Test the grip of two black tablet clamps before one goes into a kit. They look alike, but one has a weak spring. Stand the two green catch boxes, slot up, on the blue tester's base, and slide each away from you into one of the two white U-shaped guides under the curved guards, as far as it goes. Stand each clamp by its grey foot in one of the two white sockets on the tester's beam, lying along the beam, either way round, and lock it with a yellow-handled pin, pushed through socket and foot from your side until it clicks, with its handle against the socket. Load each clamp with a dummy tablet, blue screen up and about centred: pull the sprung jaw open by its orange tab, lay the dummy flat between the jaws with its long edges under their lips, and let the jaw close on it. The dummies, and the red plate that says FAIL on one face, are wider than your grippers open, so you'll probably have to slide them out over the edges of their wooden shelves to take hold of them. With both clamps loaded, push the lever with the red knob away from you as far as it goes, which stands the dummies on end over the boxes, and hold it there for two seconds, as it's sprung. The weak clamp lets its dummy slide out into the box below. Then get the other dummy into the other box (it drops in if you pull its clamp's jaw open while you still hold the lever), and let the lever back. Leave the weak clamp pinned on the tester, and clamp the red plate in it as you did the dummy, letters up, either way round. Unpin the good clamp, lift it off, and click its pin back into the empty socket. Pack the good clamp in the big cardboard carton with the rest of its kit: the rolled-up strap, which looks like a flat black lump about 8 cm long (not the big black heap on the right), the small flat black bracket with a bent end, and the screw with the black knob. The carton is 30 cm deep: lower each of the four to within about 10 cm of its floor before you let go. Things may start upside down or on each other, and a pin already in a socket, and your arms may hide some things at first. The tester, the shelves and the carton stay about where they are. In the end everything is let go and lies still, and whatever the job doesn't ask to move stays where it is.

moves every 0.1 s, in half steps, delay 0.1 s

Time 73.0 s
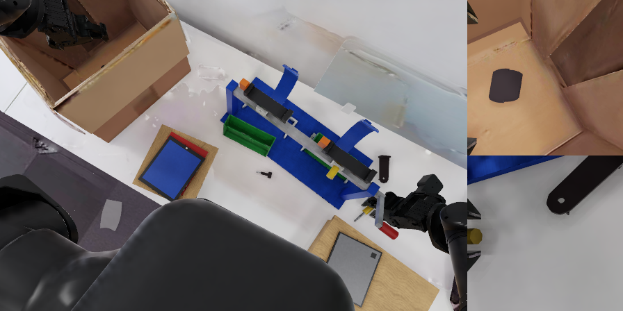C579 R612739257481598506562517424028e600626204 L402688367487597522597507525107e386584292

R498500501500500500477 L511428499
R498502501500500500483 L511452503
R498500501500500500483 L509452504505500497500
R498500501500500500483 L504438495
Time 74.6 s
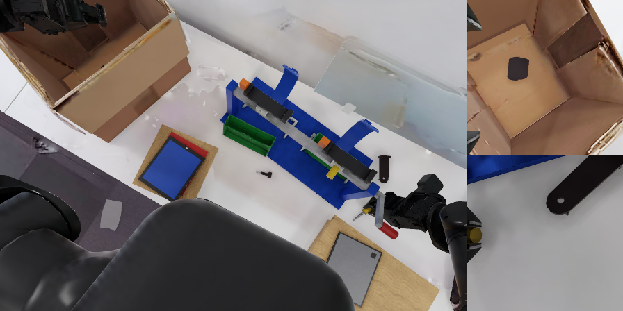C579 R612739257481598506563517424017e600626205 L420653355491594534598502519096e374595273

L541496474504506498500
L542502473504506498493
L553504467505506497493
L564506459505510497495
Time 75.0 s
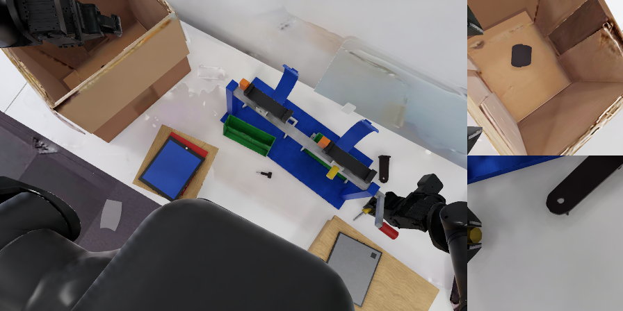C579 R612739257481598506563517424017e600626205 L432652349496592539599499514088e373597270

L540506472504508498500e497490499
L539514470504508498493e497488499
L548520468507508501493
L562526458508510498495
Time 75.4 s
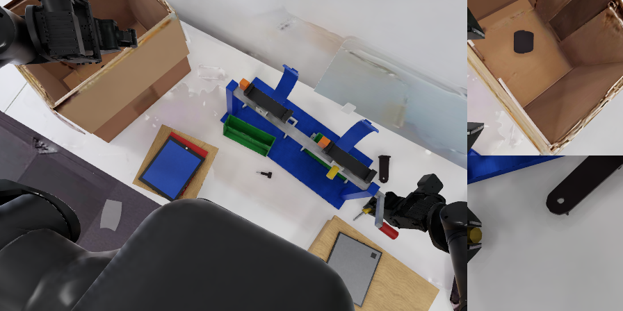C579 R612739257481598506563517424017e600626205 L439653344498590543599497510084e373596270

L540520470504508498500
L538526469504508500494
L547534469509508500494
L555546455506512499500
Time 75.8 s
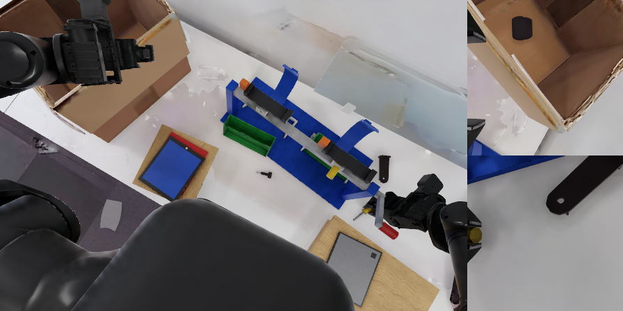C579 R612739257481598506563517424017e600626205 L450658338502587550600495504077e374595272

L533532469502508499500
L532536467503508501494
L543542470509508500494
L549554456504512500500
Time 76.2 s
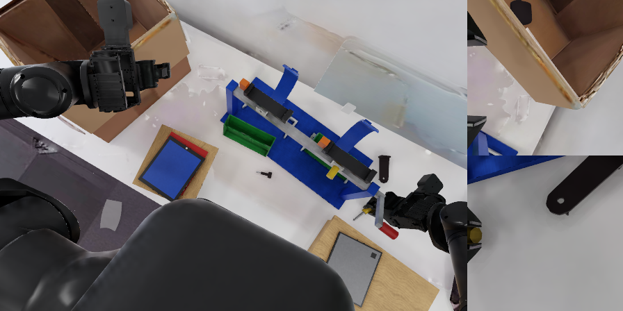C579 R612739257481598506563517424017e600626205 L458663334506583555600493500073e376593277

L528540467501508502500
L528540467503508501494
L540544468509508500494
L545556453505512502500
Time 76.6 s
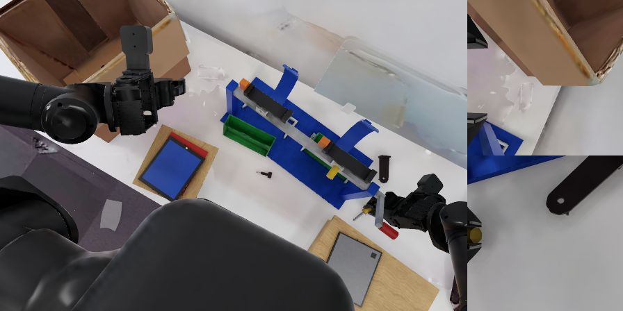C579 R612739257481598506563517424017e600626205 L466669330510580560600492494068e384587289

L526544464501510502500
L524542469503508501495
L540544472509508500495
L548554459507510501500
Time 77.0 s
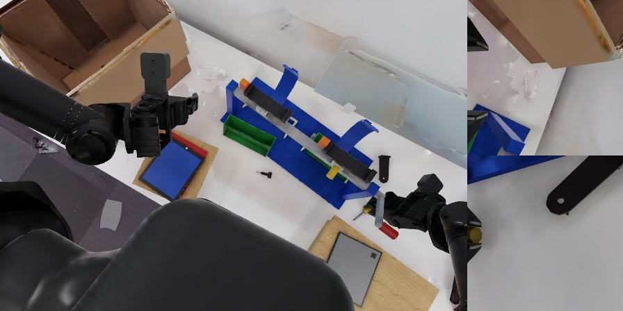C579 R612739257481598506563517424017e600626205 L473677324514576563599492488063e398589301

L529540469503506501500
L528540472503506501494
L540542472509508500494
L550550462509512500500
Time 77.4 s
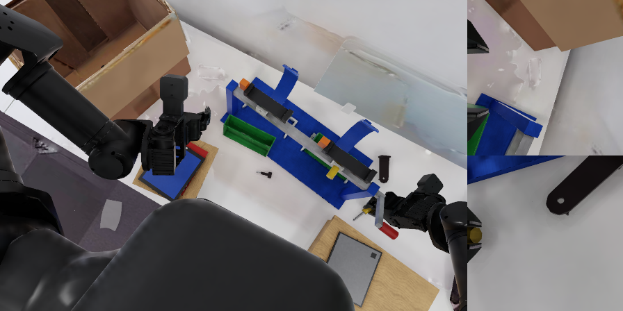C579 R612739257481598506563517424017e600626205 L481684318517573566598493483058e412598308

L531536472504506500500
L530536475506506499494
L541542471510508497494
L548550463508510498500
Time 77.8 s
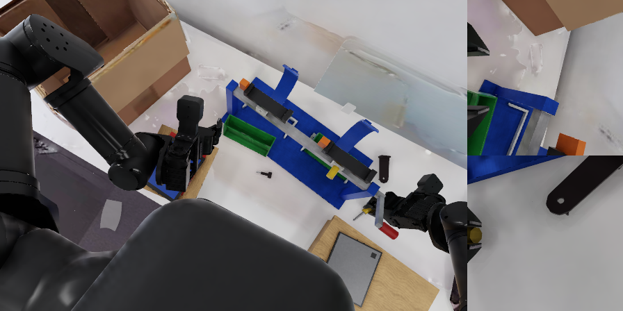C579 R612739257481598506563517424017e600626205 L489691313522568570597493477053e423608309

L530534475504506500500
L530532475506506499494e519546481
L543540470509508500494e524560472
L547550461509510500500
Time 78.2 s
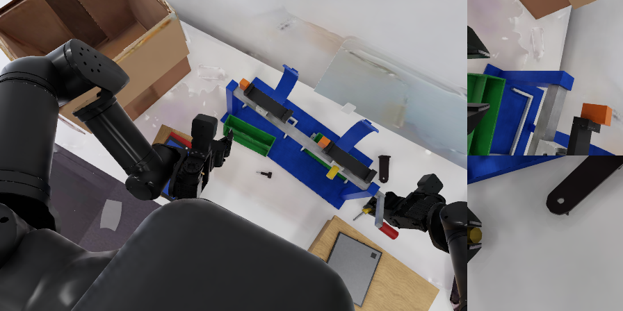C579 R612739257481598506563517424017e600626205 L497698308526564573596494471048e431618306

L532532474506506499500
L530534475506506499494
L543540470508508498494e521552462
L550548462508510498500e520560453
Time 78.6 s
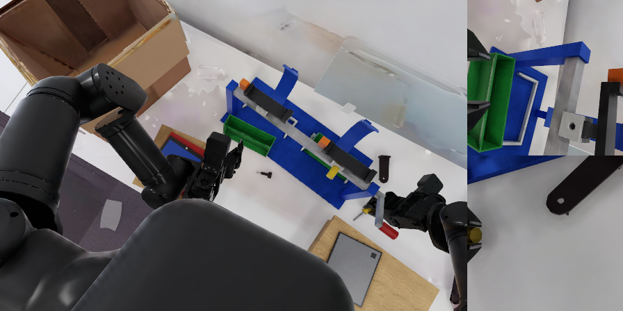C579 R612739257481598506563517424017e600626205 L505706303531559575594495466042e437628301

L528534476504504500500
L530532475506506499494
L543538470511508499494
L547544461511508499500e519552442
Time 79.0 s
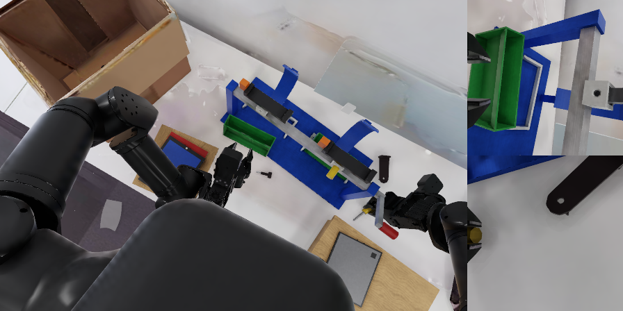C579 R612739257481598506563517424017e600626205 L513713299535554577592496461037e441636293

L532532474506506499500e498540454
L518530479503502501495
L524524481504504500495
L526522477504506498500
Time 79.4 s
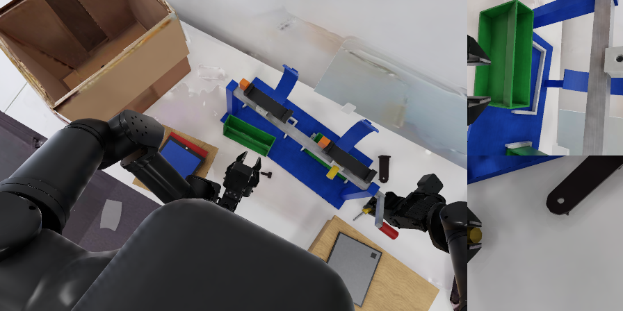C579 R612739257481598506563517424017e600626205 L519719294538550578590498457033e444644285

L518520483504504500500e496524466
L515516485504504500500e488522465
L508516489
L507512492
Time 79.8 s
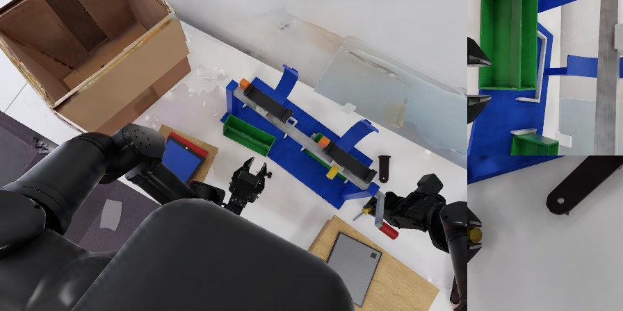C579 R612739257481598506563517424017e600626205 L523722291541547578589499454031e445648279

L511510490502502499500
L510510488e492514477
L508510489e489514474
L504512491500500500500
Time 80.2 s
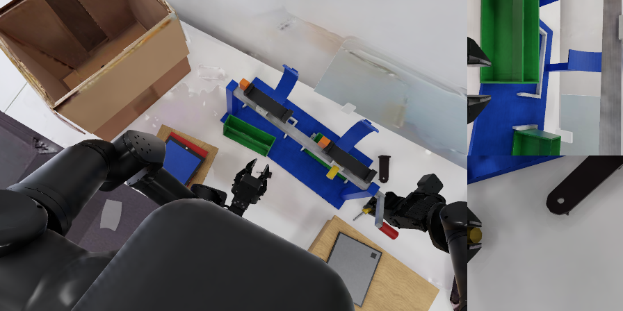C579 R612739257481598506563517424017e600626205 L526724290542546578588499453031e445649276

L502508495
L503502494
L503500494
L503500496
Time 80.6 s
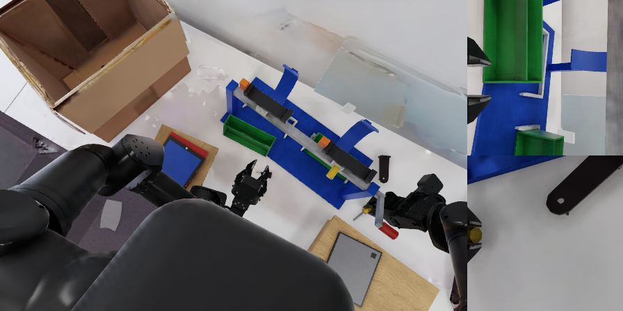C579 R612739257481598506563517424017e600626205 L526725290542545579588499453031e445651274

L503500496
L503500496
L502500495
L502500495
L503500496
L503502496
L503502496
L503500496
L500500496
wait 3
L509510513
L518520529
L510514524
L509510520
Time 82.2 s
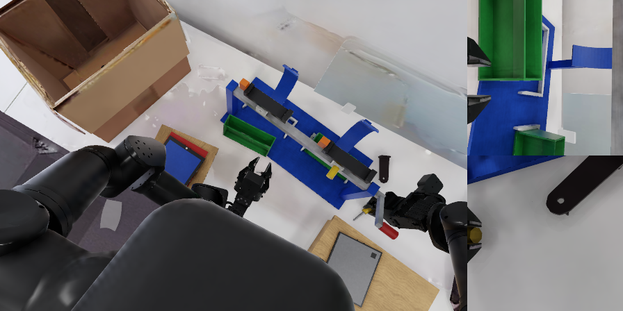C579 R612739257481598506563517424017e600626205 L528727293542545578588499453031e446651273

L513514520
L513514525e501506486
L507508512e495506487
L501508511
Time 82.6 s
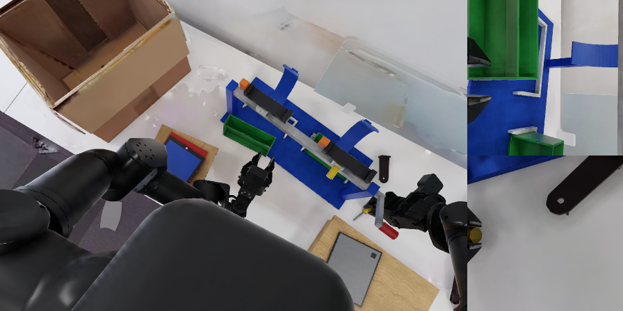C579 R612739257481598506563517424017e600626205 L530729297543545578588499453031e448651271

L504510512
L505510513
L506508508
L505506509
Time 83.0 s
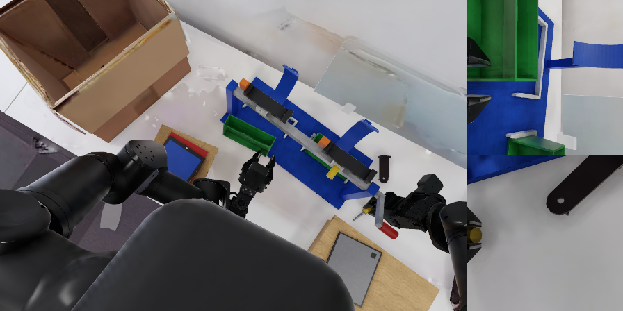C579 R612739257481598506563517424017e600626205 L531730299542545578588499453031e448652270

L505506509
L505508509
L503506505
hold
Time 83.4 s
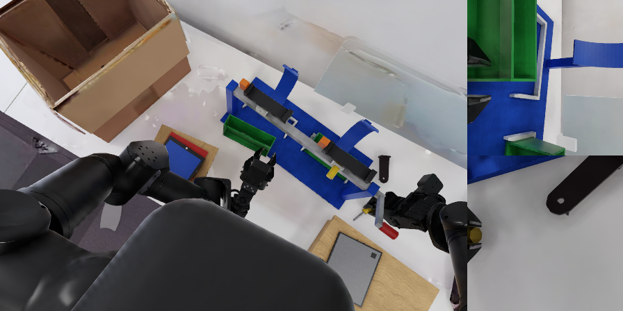C579 R612739257481598506563517424017e600626205 L532732301542545579588499453031e449652270

L502500499498500501469
L502500499498500501469
L500500500500500500481e494504492
L497502504e494504492
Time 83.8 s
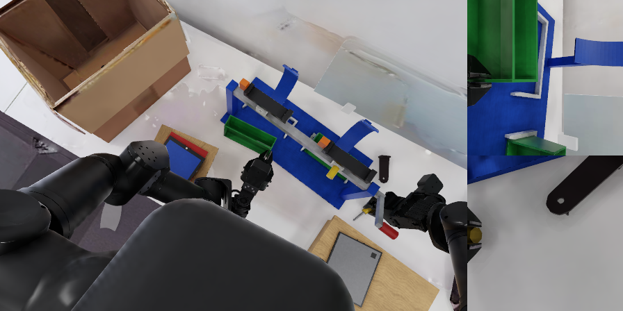C579 R612739257481598506563517424017e600626205 L533731301543546578588499453003e449652269

L496504500
hold
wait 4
L500500500500510500506
L503498496500518500500
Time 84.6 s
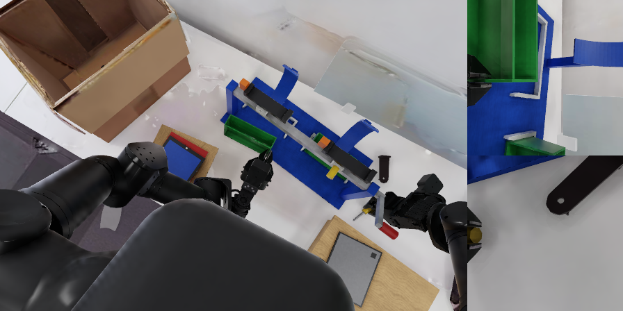C579 R612739257481598506563517424017e600626205 L532732301543545578588499452003e448652269

L503498496500524500500
L504496495500524500500
L502496499500514500500
hold
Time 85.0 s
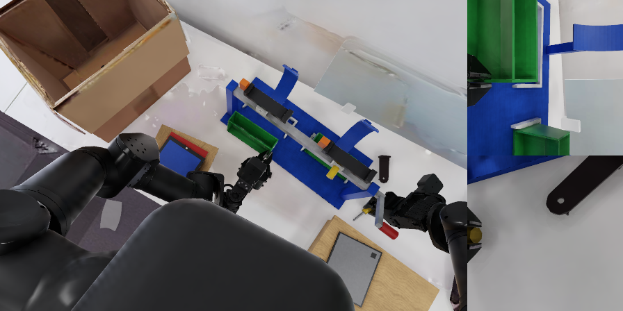C579 R612739257481598506563517424017e600626205 L532732300554546571580498440003e444651273

L508498507
L512498514
L515498519
L517498520
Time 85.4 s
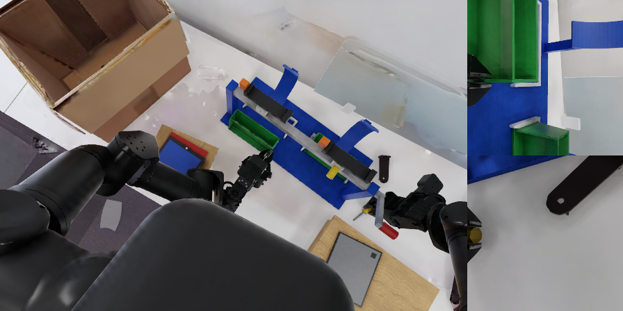C579 R612739257481598506563517424017e600626205 L534732301555546570579498439003e444650274

L518498522
L518498522
L521498527
L525498530
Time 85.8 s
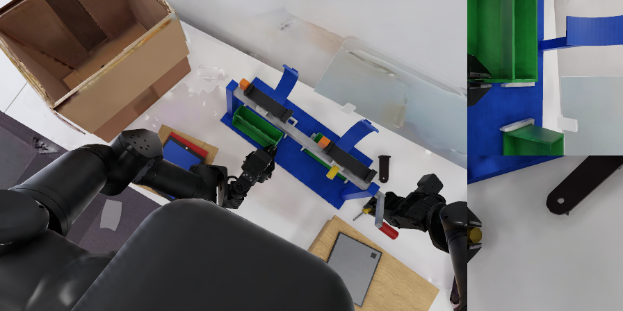C579 R612739257481598506563517424017e600626205 L537732305555546570579498439003e447650275

L529500537
L529500537
L519500528
L516500521e510502493
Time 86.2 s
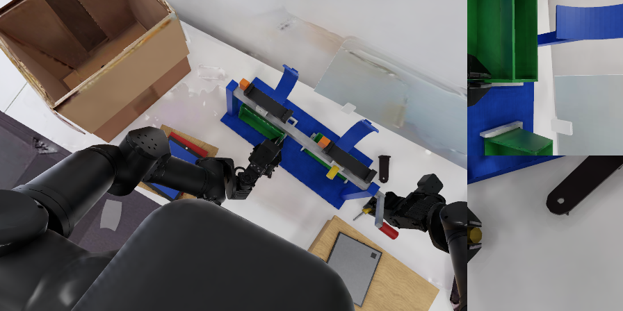C579 R612739257481598506563517424017e600626205 L542732312555546570579498439003e451650274

L516500521e509502491
L514500518
L512500514
L509500509
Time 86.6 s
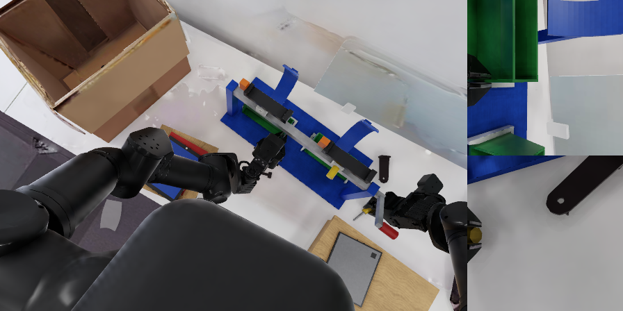C579 R612739257481598506563517424017e600626205 L545732316555546570579498439003e453650273

L507500510
L507500510
L510500511
L510500511
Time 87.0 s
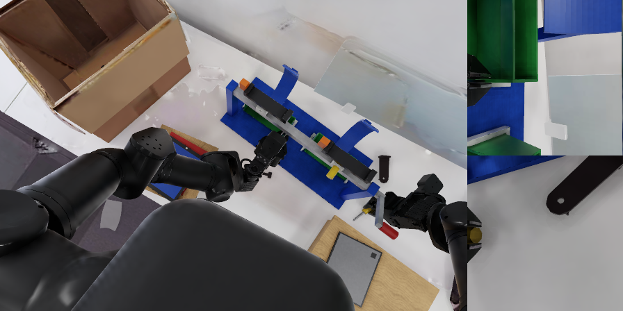C579 R612739257481598506563517424017e600626205 L546732317555545570579498439003e455650273

L506500508
L504500503
hold
hold
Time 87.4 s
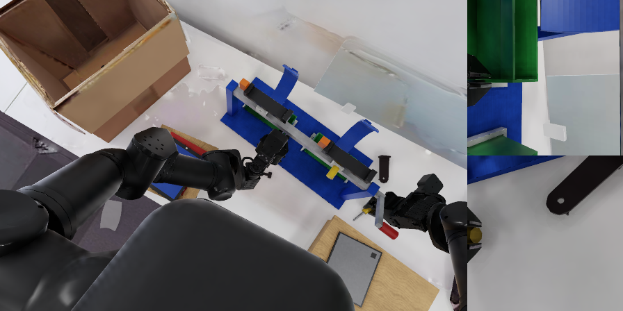C579 R612739257481598506563517424017e601625204 L547732318555546570579498439003e456650273

hold
R504470495504498498490 L504500503500500500490
R510442493507496496490 L505500504
R512446493507496496490 L505500504
R506456494516488492490 L505500504
R501456493527482486490 L504500503
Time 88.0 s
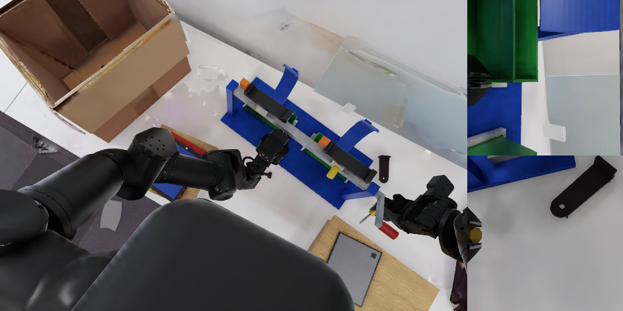C579 R613731256484598510566518427017e605621195 L547732319555545570579498439003e456649273

R500500500500500500490 L500500500
R500500500500500500490 L500500500
R499488516509496495490 L504502503
R510490493
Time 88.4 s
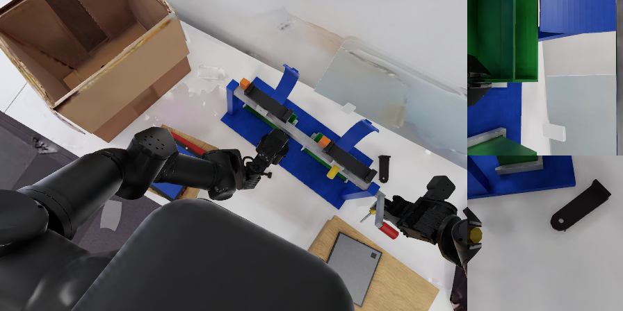C579 R613728256487598516570520431017e607619189 L547732319555546570579498439003e456649273

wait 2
R502498504
R502498504
R503484496514490493490 L500500500500500500528
R504468491527482486490 L500500500500500500528
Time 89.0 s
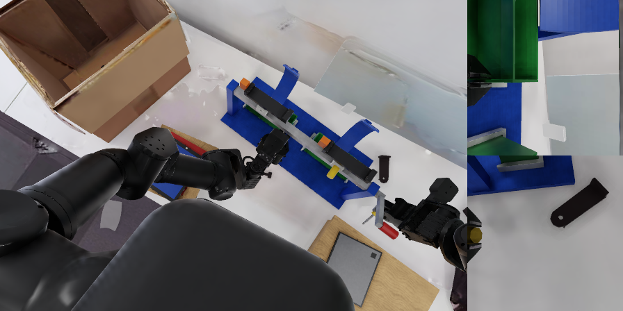C579 R614727256489598518571521433017e608617186 L547732319555546570579498439006e456649273

R500466479524482485490 L484484479500500500521
R495472482520482487490 L469472458500500500505
R495478487518486491490 L470474457
R499478485518486491490 L470470457
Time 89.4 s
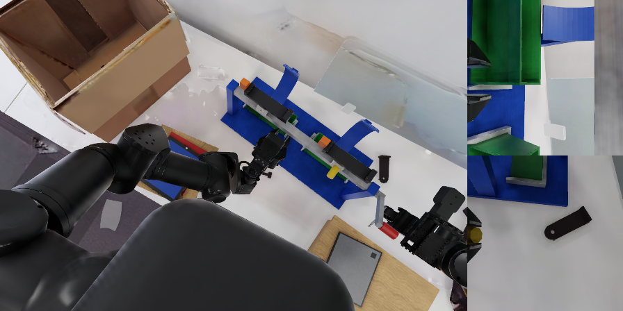C579 R615720254495594534581523447017e610610174 L543729314554546571580499440029e450649276

R496478484519484488490 L464464453501504502500
R496480484515486490490 L466468457
R494482485516486492490 L464462467503506505509
R497480486517486489490 L458454472505508509509
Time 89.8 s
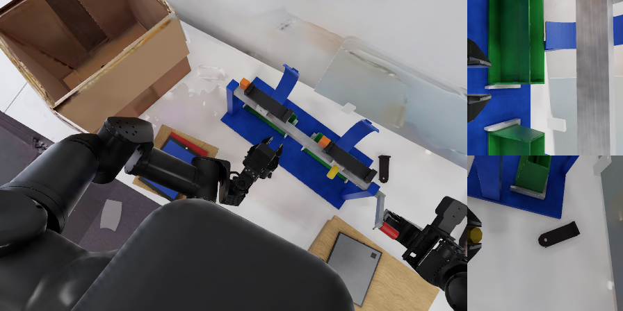C579 R615715252499589546588523459017e610605167 L536722306554547570579501438030e440646281

R493482483516486487490 L456450476504510512506
R489484488517486489490 L456450476505512513511
R488486486515486490490 L456446480507512512510
R488486486516488487490 L452446482506512515507
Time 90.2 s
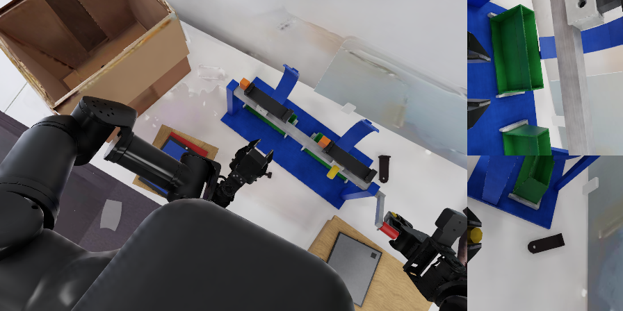C579 R614711251501582558594519471017e610600162 L526713301554550568574511433042e431639289

R493492490510492493490 L471466488504508507500
R487496489507492492490 L470466491504508507511e464476512
R486488496513490486490 L454460486506512515510
R481490490515488485490 L446450488508512516507
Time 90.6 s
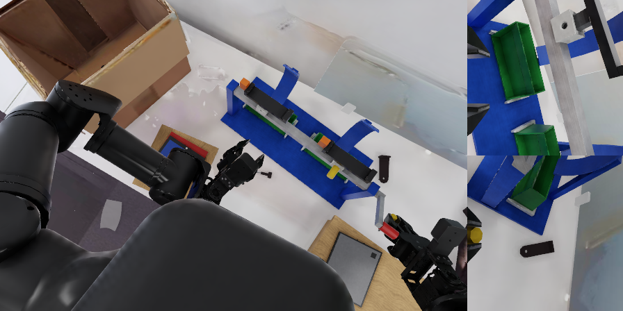C579 R612708250503575566597513479017e610599159 L518706298554552566567520429052e423632294

R477492492513486482490 L446454488511514517512
R472494494514488479490 L440462489510516519511
R471494497512490485490 L449468493508514516508
R462498497511488483490 L447470494510516515513
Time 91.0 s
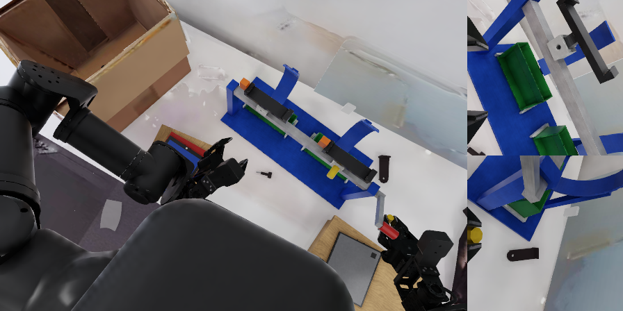C579 R608705249507567574599501489017e609600158 L507698296553555564556533424065e413623297

R459496504515488476490 L438472494512520519511
R462502502510492485490 L449480498508514516507
R456500503509490482490 L453482500508514516512
R448490509513486473490 L441480500512520519511
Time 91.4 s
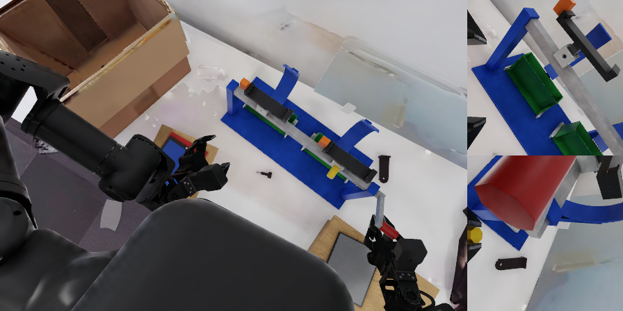C579 R601704250511559580599487496017e608603158 L496694295554558561542545421078e404614298

R454496506508490485490 L454486502509512513507e454468481
R455494508505490484490 L455488501509512513512
R442486515508484473490 L444484498511520517511
R447488515507488483490e491520496 L451488501507512514508
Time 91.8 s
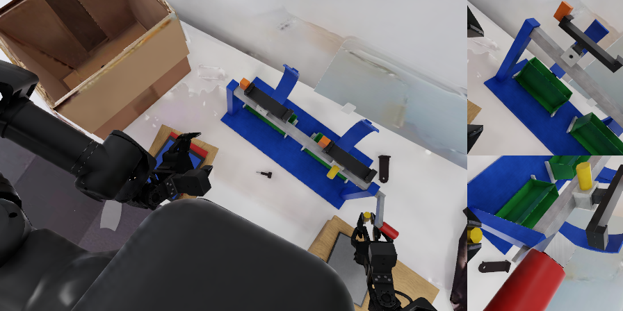C579 R592702252513551585595470504017e607606158 L485691295555559559525555421092e395607294

R451488515505490484490e490516494 L457488500507510514512
R443482517505486479490 L453486500510516515510
R440482518504486482490 L450488499509514513508
R442480519504488482490 L472494499504506507500
